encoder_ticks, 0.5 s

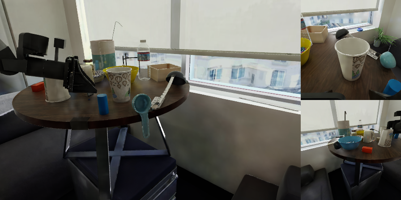R joints -2 102 37 47 31 8, 429 -98 58, 80 -54 -26, -56 -83 2, 74. Camera 68 -608 240, 75 55 -37, 58 -81 -3
2024,3205,2472,2582,2400,2142,74

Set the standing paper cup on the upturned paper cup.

2027,3282,2512,2639,2434,2126,74
